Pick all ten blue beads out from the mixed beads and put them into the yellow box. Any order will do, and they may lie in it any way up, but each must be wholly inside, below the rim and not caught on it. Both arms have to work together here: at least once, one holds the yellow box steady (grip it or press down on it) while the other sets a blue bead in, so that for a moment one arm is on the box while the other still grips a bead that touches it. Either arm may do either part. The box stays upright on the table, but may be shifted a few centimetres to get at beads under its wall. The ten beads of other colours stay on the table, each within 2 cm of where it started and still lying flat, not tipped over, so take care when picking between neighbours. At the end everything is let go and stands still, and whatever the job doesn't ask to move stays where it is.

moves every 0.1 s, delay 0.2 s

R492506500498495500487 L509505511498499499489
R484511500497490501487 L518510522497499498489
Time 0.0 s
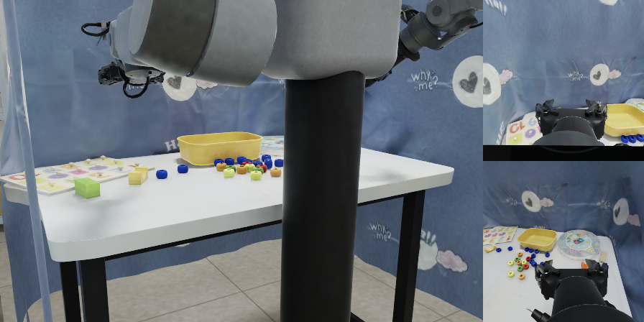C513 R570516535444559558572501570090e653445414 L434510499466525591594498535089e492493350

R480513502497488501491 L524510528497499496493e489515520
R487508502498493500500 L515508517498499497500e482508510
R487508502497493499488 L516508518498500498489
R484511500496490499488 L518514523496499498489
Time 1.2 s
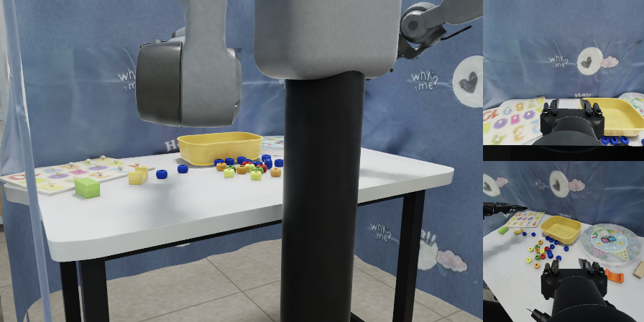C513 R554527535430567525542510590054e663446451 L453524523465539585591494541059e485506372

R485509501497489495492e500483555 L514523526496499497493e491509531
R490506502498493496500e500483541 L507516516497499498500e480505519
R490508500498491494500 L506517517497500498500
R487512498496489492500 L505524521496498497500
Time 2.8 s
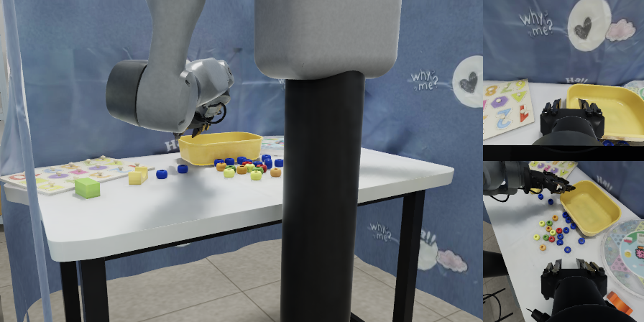C513 R538539536463592488502513599041e635413521 L459550545466555576588490547049e469510399

R494503501503493490500e450468524 L499505503e486497505
R498502502505492488500 L500505504e483496507
R498502503506491486500 L497505504
R495501499504493491500e453478513 L499504502
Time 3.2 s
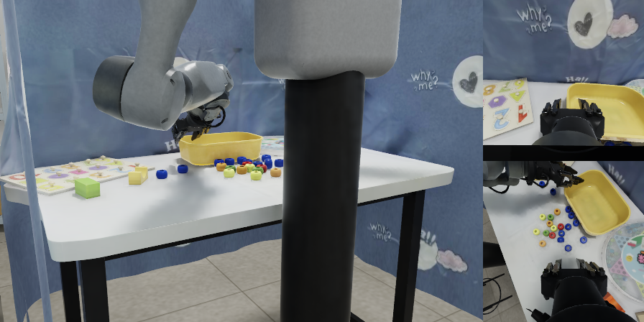C513 R537541537480598490495509599041e616403531 L458552546466555576588491546049e464509401

R495501500506493491500e449475510 L499503502
R502501502509492486500 L499503503e489497505
R498500498505494491500 L499503502e490497504
R496500496501497498500e483494501 L498501501
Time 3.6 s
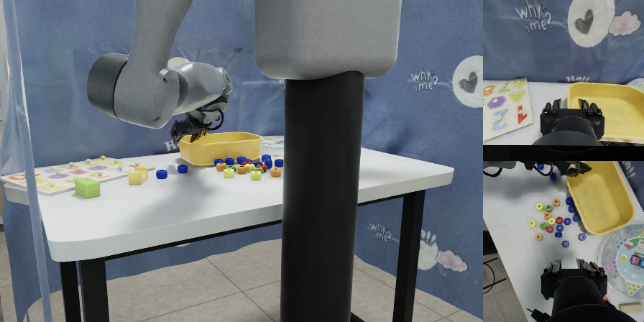C513 R536541538497600498487501599041e600396535 L458554547466555576588490546049e462508403

Re493495499
hold
hold
hold
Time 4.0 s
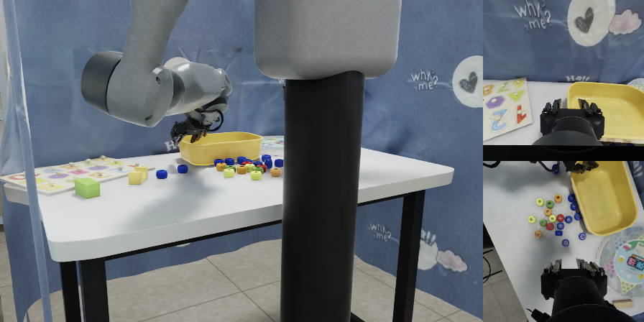C513 R535541537499600499484501599041e593394536 L458554547466555576588491546049e460508403

hold
R487502492 L499500500500500500474
R475505484500502500500 L498501499500499500474
R477505484e465496503 L498501499500499500483
R478510485499501500500e458495501 L499502499500500500472
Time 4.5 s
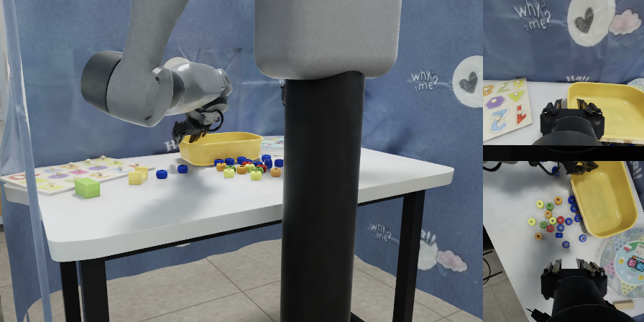C513 R531542534499600500486500599041e589395537 L457554547465555576588491547028e460508404

R476513488501502499500 L500502499500500500475e491497501
R480512488 L500502499500500500486e490497502
R485519489500501500500e463506500 L499502499500500501495
R486528492500503500500e457510499 L499503499500500501495
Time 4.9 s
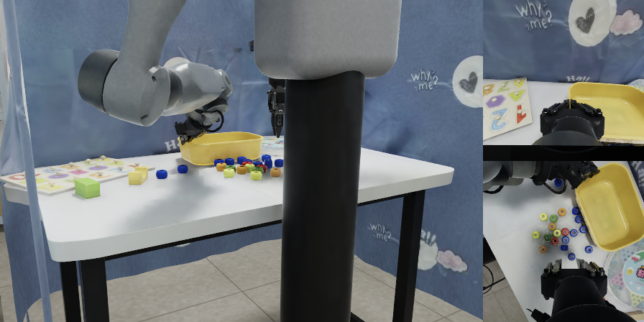C513 R523545529499600499489501599041e576396538 L457554547465555576588491547005e459507404

R495534496 L497503500499500500495
R500536498500500498500 L496503502
R503531499e477519500 L495502503
R501525499e479514499 L495502503
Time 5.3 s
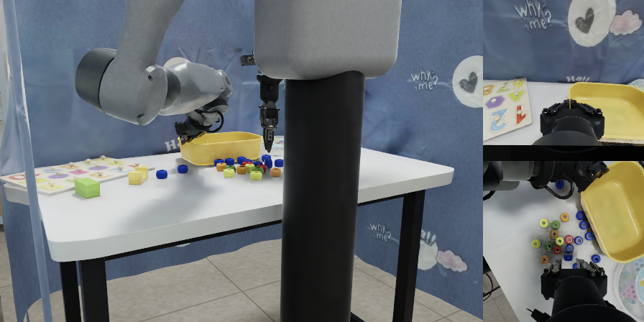C513 R518556526498600499492501600041e564401538 L457555548465554576588491547005e457507405

R501516500 L495502503e492497505
R501511500 L495502504e492497505
R500506501500500500490 L495502503
R501503502500500500490 L495502503
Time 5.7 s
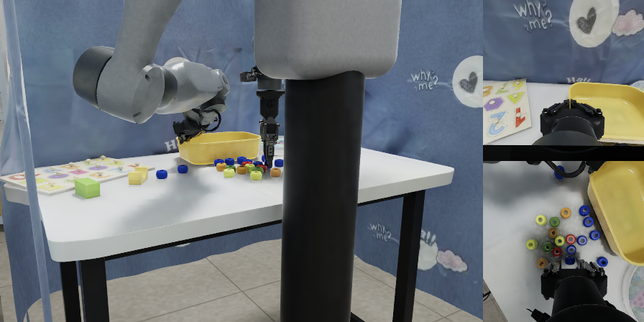C513 R518565525499600499492501600041e558407539 L455555550465555576588491547005e456506407

R500501501500500500471 L496502504
R500501501500501500476e495497498 L496502504
R499486503500500501483e499484496 L496502503
R498472505501499500483 L496502502
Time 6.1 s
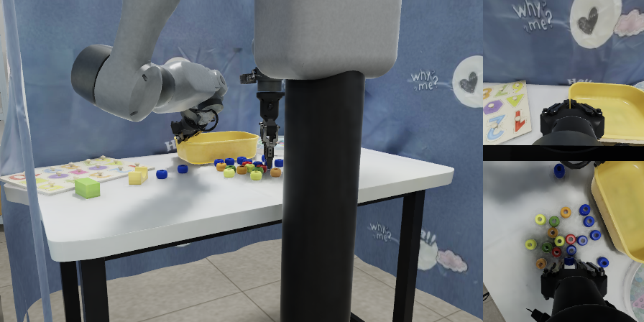C513 R518565526499600499492501600027e558406538 L454555551465554576588491547005e455506408

R497466507501500500483 L497502502
R497479504 L498502501e493497503
R495486509501500501490 L499502500e493497502
R495488511 L499502499
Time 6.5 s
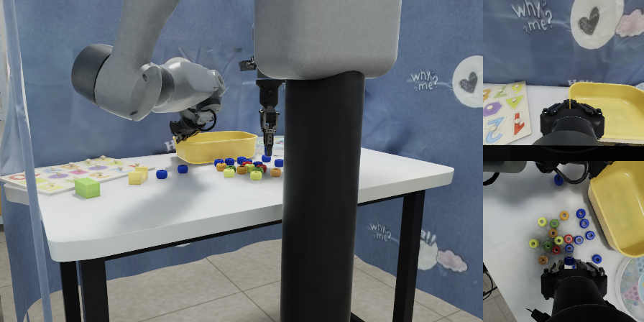C513 R517555527499600500492500600027e558398536 L453555553465555576588491547005e454506409

R494488513500499501490e496486494 L499502499
R494490513e494487494 L499502499
R496492513 L499502499
R496493510502499500490 L499502499
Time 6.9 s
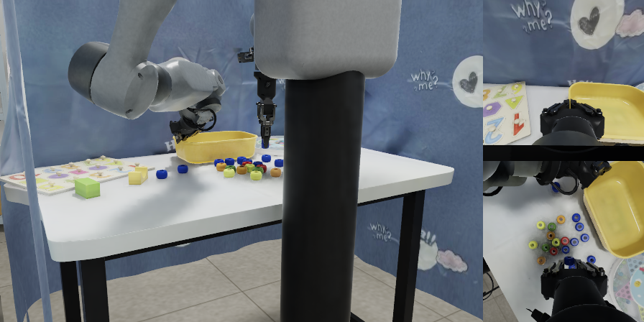C513 R516552530498600498491501600027e559394535 L453555553465555576588491547005e453505410

R498494508 L499502499
R498495506 L499502499
R498496506 L499502499
R498495507 L499502499e494497501
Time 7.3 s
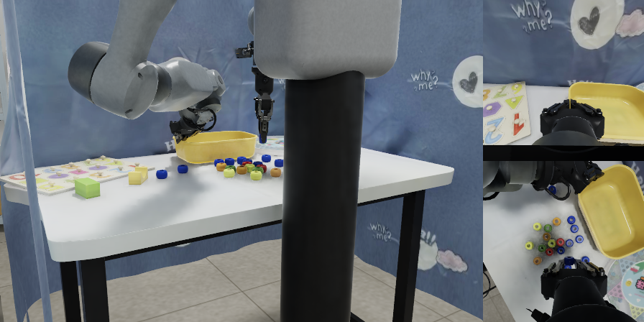C513 R514549533498600500490500600027e558392534 L453555553465555576588491547005e453505410

R498496506 L499501499e493497501
R499498504e495496497 L499501499
R500499503e495497497 L499502499
R500499502 L499502499
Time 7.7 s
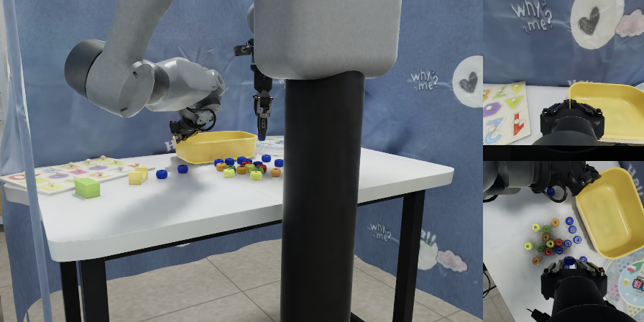C513 R514548534498600500490500600027e558391533 L453555553465554576588491547005e451505410

hold
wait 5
R494497514
R487495527
R486494533
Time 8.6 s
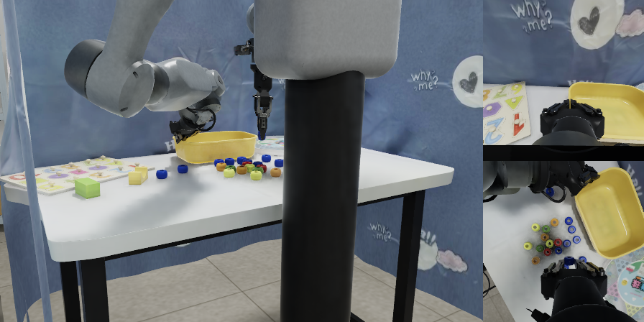C513 R513547535498600500490500599027e557390533 L453555553465554576588491547005e451505410

R486497532501499500490
R486501533
R487502532
R488506531501500500490
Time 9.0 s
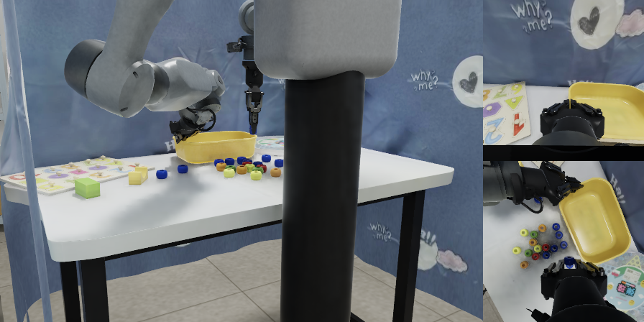C513 R506545549498600500489500599027e554392533 L453555553465554576588491547005e451505410

R487509531
R488510528
R489519524501499500490
R491525520
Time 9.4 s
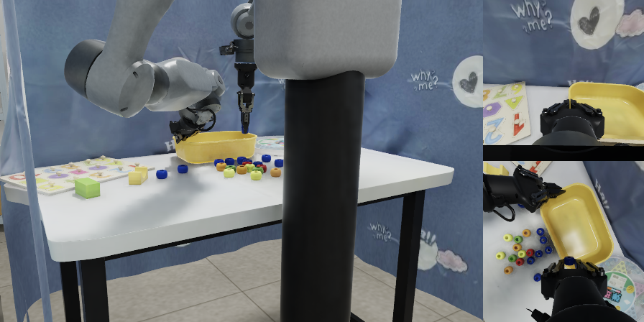C513 R501547562498600501489499599027e550398534 L453555553465554576588491547005e451505410

R496524511e496527506
R498521505e500522506
R499520500
R501518499
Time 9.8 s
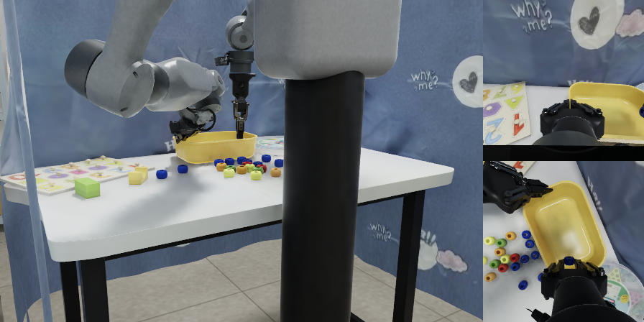C513 R498556568498600502488498599027e547407535 L453555553465554576588491547005e451505410

R501514499
R500511499
R500510499
R500509499
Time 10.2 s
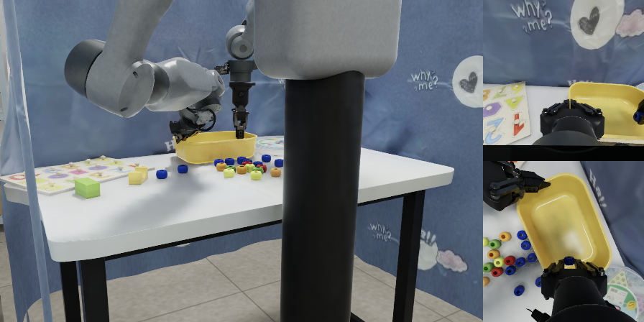C513 R499561568498600501488498599027e547412536 L453555553465554576588491547005e451505410

R500508499
R500507499e504508503
R500507499e505508503
R501506499
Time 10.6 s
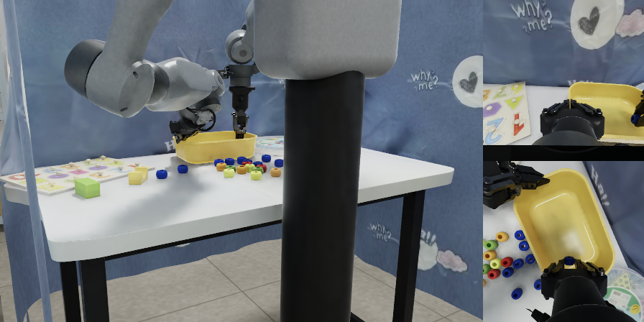C513 R498564568498600502487498599027e546414536 L453555553465554576588491547005e451505410

R502504500
R502503500
R502503499
R502503499
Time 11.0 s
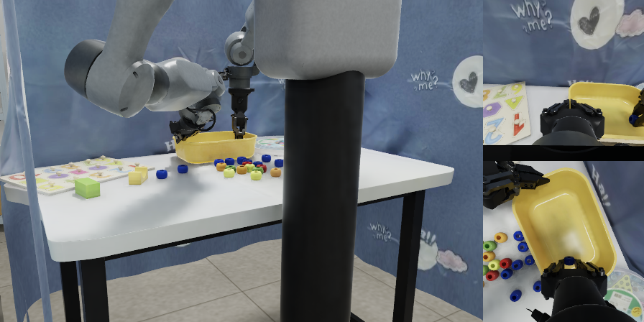C513 R498565568497600501488498599027e547416537 L453555553465554576588491547005e451505410

R502503499
R502503499
R502503499
R502503499
R502503499501500500515 L500501499500500500535
R502503499501500500515 L500501499500500500535
R507479496499499499511 L503478495501493501528
R509455495 L506455492503486502510
R514456500500499500500 L504454491505487501500
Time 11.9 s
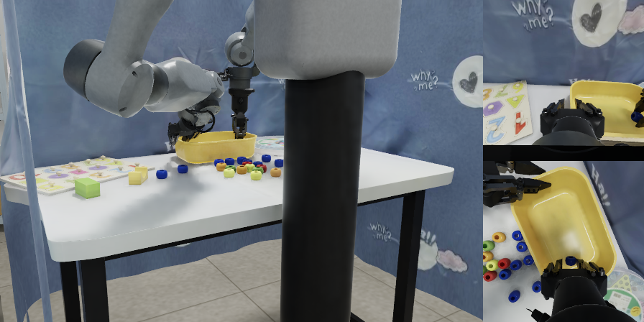C513 R499563566498600501487499599040e549412537 L450554550459555573585494552037e453505410

R520471497 L490468485504488501500
R524483494499499499500 L483477483503489501500
R515489496 L493483492503494500500
R512491498 L494485493503495500500
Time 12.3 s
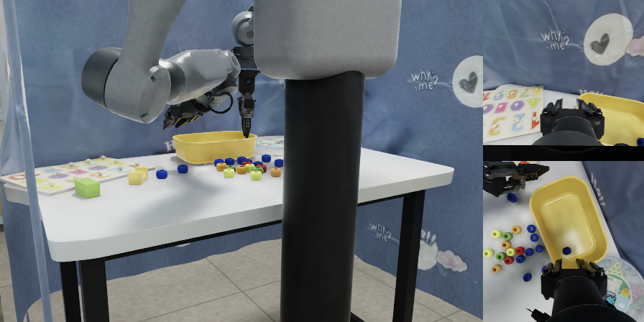C513 R505550566499600500486499599041e554402536 L448541545446551567576494565039e458507409

R512491497500499500500 L493485491502494501500e498499500
R512491498 L494486493502494501500e499500501
R509493498e501488496 L495487496502496501500
R508495498e498490496 L496489497502497500500
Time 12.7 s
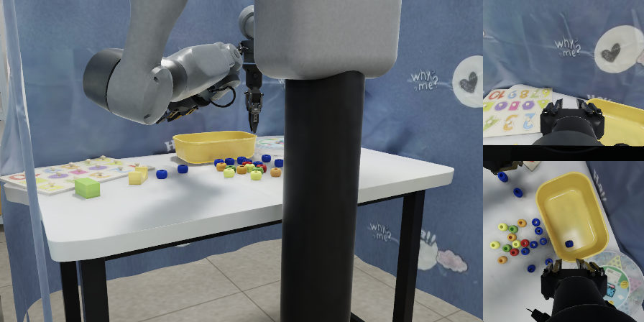C513 R509547564499600500485500599041e557397536 L444537540439549562569494572039e459507408

R507495499500499499500 L498490498502497500500
R505496498 L498492498502497500500
R504496499 L499492498
R505497498 L498492498502498500500
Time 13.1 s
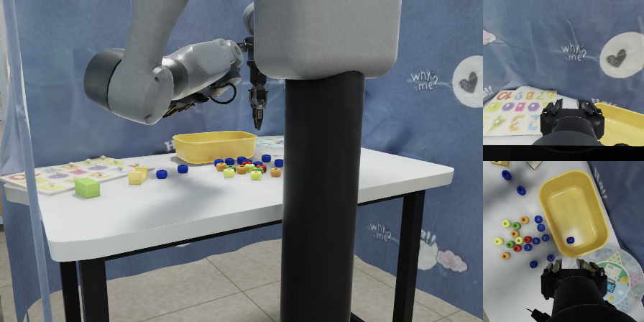C513 R512545564499600499485501599041e558394535 L442534538436548560566494575039e459508408

R505497499 L497492498
R504498499 L499494499501498500500
R502498500 L500495500e507502499
L502497502e506502499
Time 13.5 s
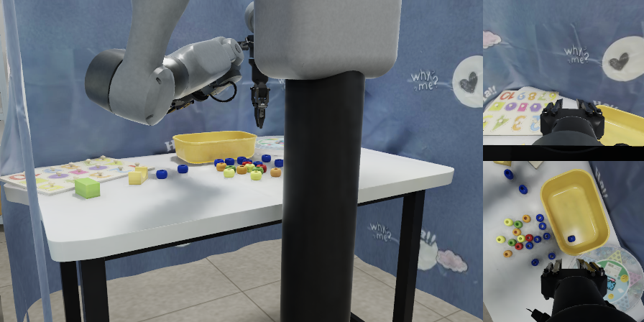C513 R514543563499600499484501599041e559392534 L440532536433547558563494577039e460508408

L502499501
L501497501
L501497502
L501497502
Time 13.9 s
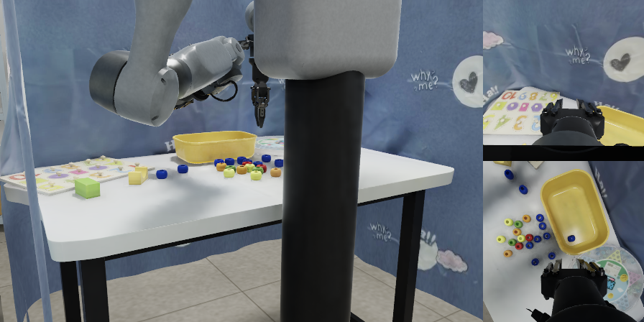C513 R514543563499600499484501599041e559392534 L440532537433547558563494578039e461508408

L501498501
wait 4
R505505486 L493492493501496502500
R509509472500499500500 L485485486502492504500
R511511463 L485484483502491503500
R507518471 L485485482502491504500e515504495
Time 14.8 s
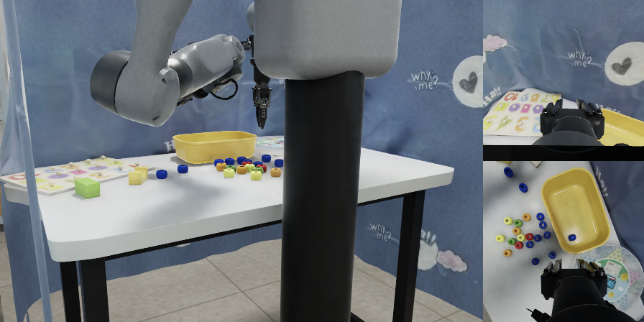C513 R515544560499600501484499599041e560392535 L438529535430545556560494580039e462508408

R505527477 L484483482502491505500e518505494
R505525482 L489491485501493503500
R503527488 L488489485501494504500
R499531496 L485486482501493506500
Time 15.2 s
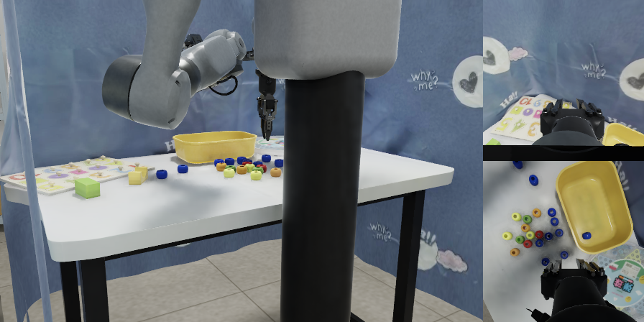C513 R519553549499600500483500599041e560396536 L431521528420538547549494587039e467510406

R499530498 L484485483502496507500e511502487
R499525498 L485487485502499508500e511502481
R498517499 L489492485501499506500
R499511499 L490491487501499506500
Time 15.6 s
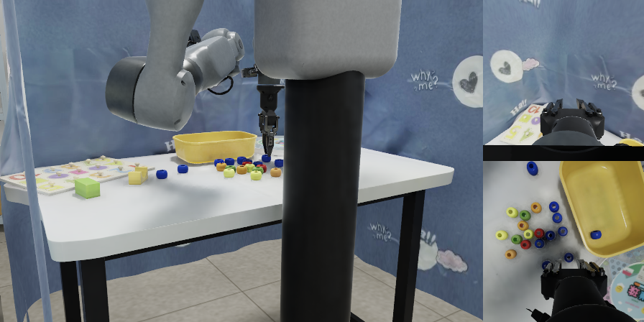C513 R519564549499600500484500599041e558404538 L425515522414528543544496590039e468510402

R498505500500500500491 L491492490501500505500
R498502500500500500491 L494495492501500504500e508501488
R499502498499500500471 L489488487501500507500e508500482
R499502497499499500476 L483485479502499508500
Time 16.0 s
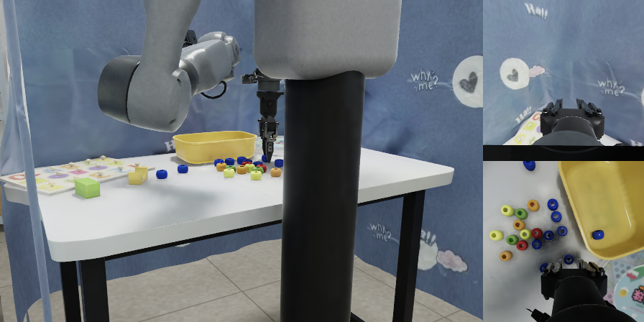C513 R519566549499600500484500599036e557407538 L422511518412521543544497590039e467509397

R499502498500499500483 L479481477502499510500
R496481499500499500483 L476476474501500506500
R494460501500497500483 L472472470e500493468
R483448510501494501490 L470466467e505493468
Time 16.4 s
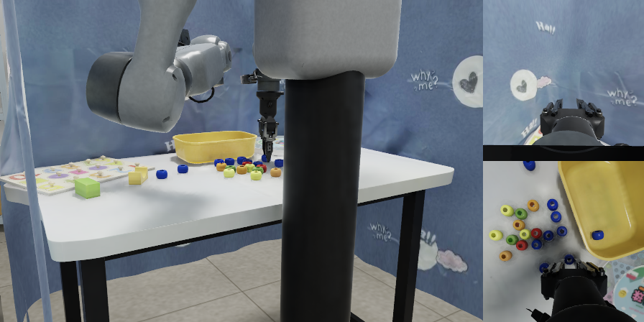C513 R519565549500600499483501599027e557405538 L415504510410510543543500590039e466508389

R476448516502491501490 L470469465
R483468511502494501490 L482480479
R492488506502498501490e503493498 L495492493
hold
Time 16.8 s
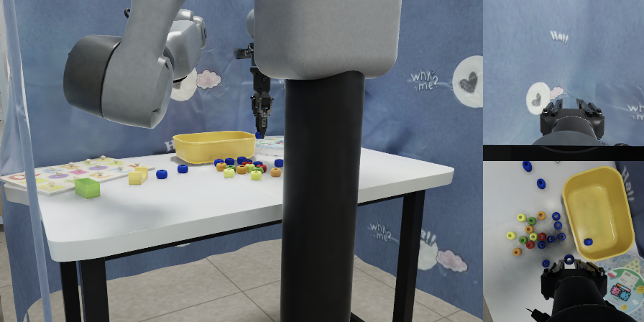C513 R512547552498600500474499597027e558393535 L402491498410508543543499590039e464505378

hold
hold
hold
hold
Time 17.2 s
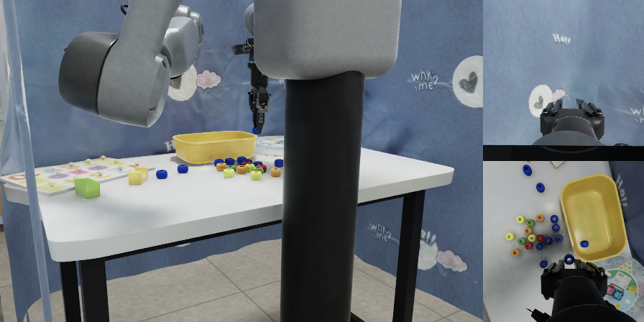C513 R512546552498600501474499596027e558392534 L403491498410508543543500590039e464504377

hold
R487499507500499500490
R474499514500498501490
R470499517501498501490
R471505516501497501490
R470510517501497501490
R473510514e488522503
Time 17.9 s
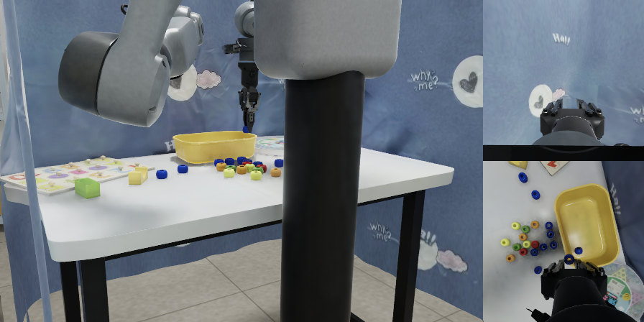C513 R504546557498600500472499596027e553395534 L403492498410508543543500590039e464504377

R478518511501498501490e491528505
R480528509500497502490
R489522504
R495519501
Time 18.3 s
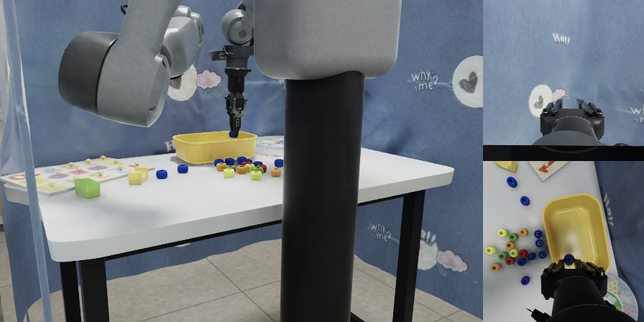C513 R494552562496600501468498595027e548404535 L403492498410508543543500590039e464504377

R496520502
R498523501e502525505
R498521500e504524505
R498513500499501500515
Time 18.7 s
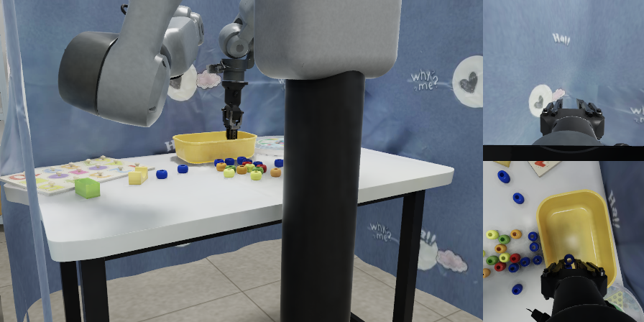C513 R492562563497600501466498594027e546413536 L403492498410508543543500590039e464504377

R499506501500501500515
R502479501501498500512
R506456498500496499500
R520452500500493499500
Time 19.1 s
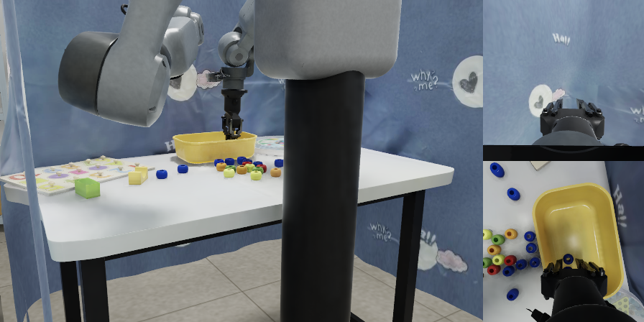C513 R492564562497600500467499594039e547416537 L403492498410508543543500590039e464504377

R534460498500491499500e534460501
R544467492499491498500e538464501
R542467491499492499500
R524479496500495500500
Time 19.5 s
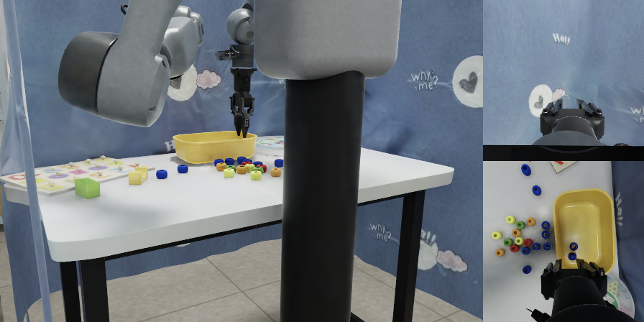C513 R504547560499600499454501589041e556400536 L403492498410508543543500590039e464504377

R508491501
R500498501
hold
hold
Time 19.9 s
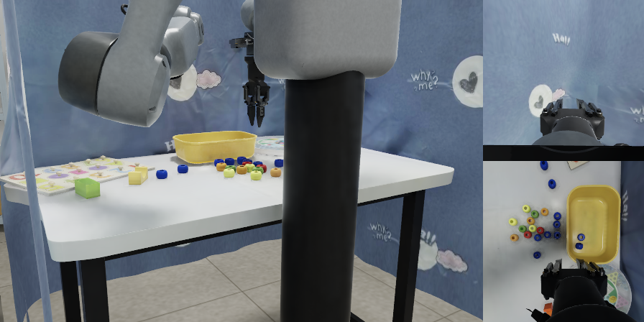C513 R510542558500600499450501587041e564393536 L403492498410508543543500590039e464504377

R508501488
R516502475
R517502475
R516503476
R518505474
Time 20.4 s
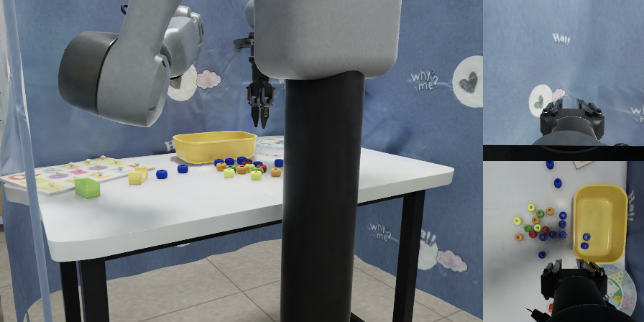C513 R515543551499600499450501587041e566392536 L403492498410508543543500590039e464504377

R516506476e499493497
R516508477e495495497
R517511476
R515511476
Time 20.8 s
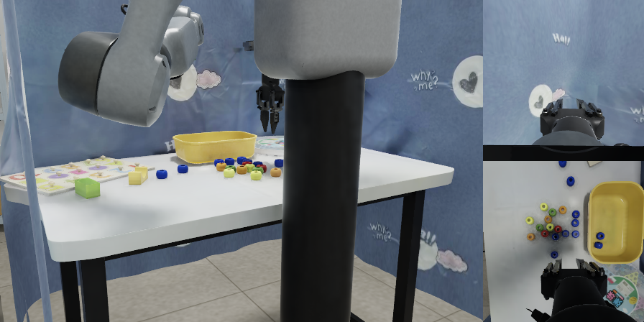C513 R520545543499600500451500587041e568391536 L403492498410508543543500590039e464504377

R514518480
R512526483e489515505
R510533487e484522506
R505535494
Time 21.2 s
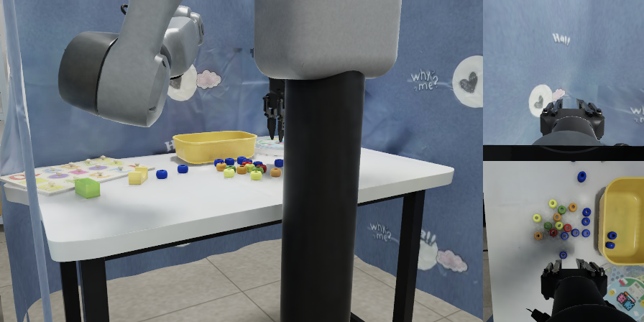C513 R525552535498600500451499587041e567394537 L403492498410508543543500590039e464504377

R502530499
R501525499
R500517500
R500511500
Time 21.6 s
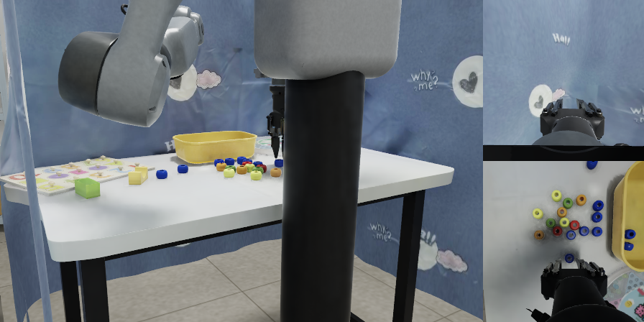C513 R527564533499600499451501587041e563402539 L403492498410508543543500590039e464504377

R499505500500500500491
R498502500500500500491
R499501500500500500471
R500502499500500500475
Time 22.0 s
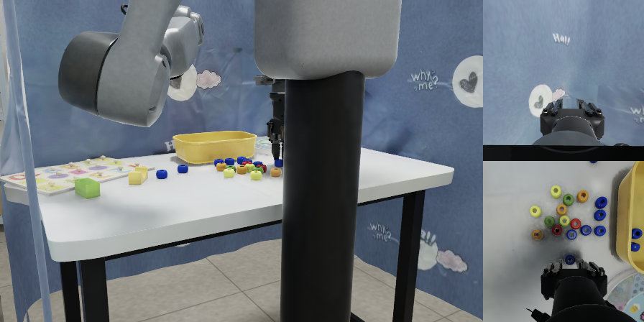C513 R527566534499600499451500587036e562405539 L403492498410508543543500590039e464504377

R497481500500498500483
R494460502500496500483
R477455515501491501483
R464461525502487501490
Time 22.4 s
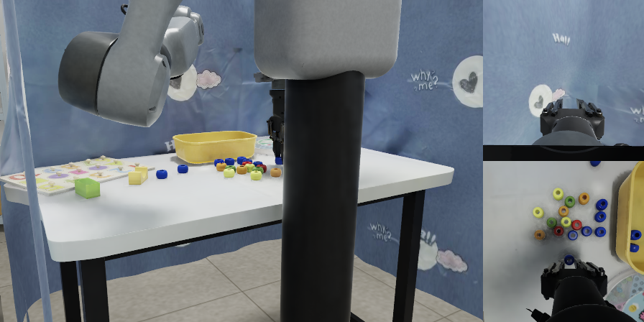C513 R526559533500600498448502585027e561400537 L403492498410508543543500590039e464504377

R456465529503485501490
R455466529503485501490e492486492
R472479518502492501490e500495498
R488493508
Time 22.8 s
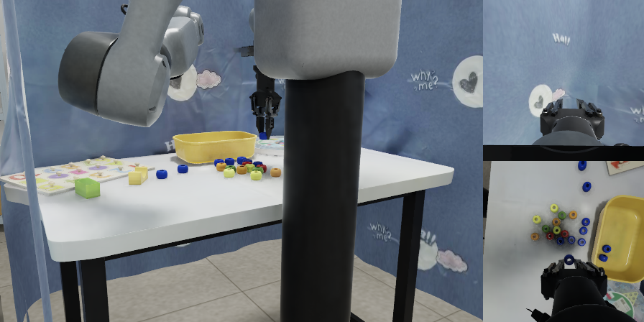C513 R512545542500600499431501573027e559390533 L403492498410508543543500590039e464504377

hold
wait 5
R487501507500498500490
R474502515501497500490
R473502515502497500490e493516505
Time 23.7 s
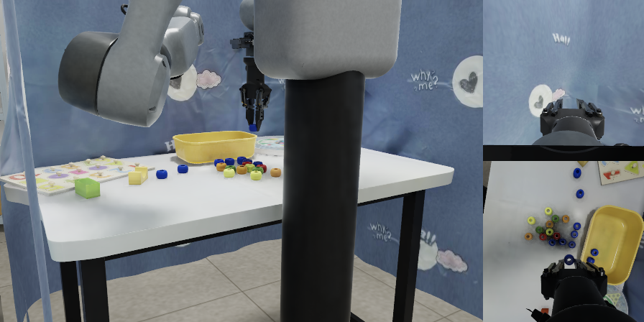C513 R508543545499600499430500572027e558391533 L403492498410508543543500590039e464504377

R473505514501497500490e496521507
R470508515499498501490
R474507514500498501490
R474510513501497501490
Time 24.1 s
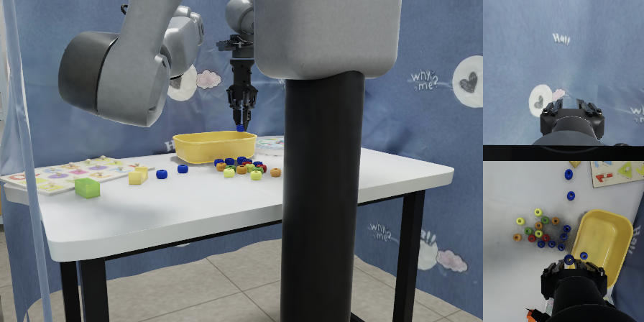C513 R497545552499600500428499569027e554397535 L403492498410508543543500590039e464504377

R472514514501496500490e489529505
R476512511501497500490e495529506
R480520506500498501490
R483528509500497501490
